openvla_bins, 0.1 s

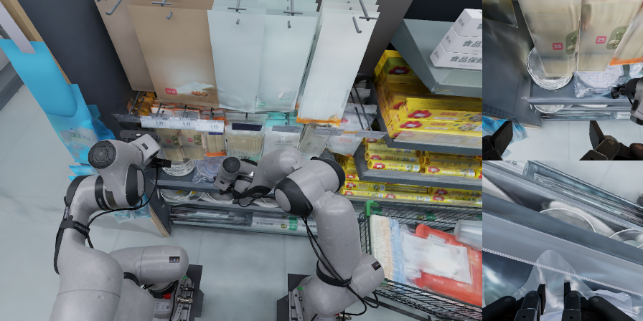R -83 99 1341, -13 24 96, -96 22 -18, 23. L -325 11 943, 2 7 100, 100 8 -2, 89. Camera 1196, 3 -55 -83

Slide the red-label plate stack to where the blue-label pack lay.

126 126 121 129 129 131 1 128 128 128 128 128 128 255
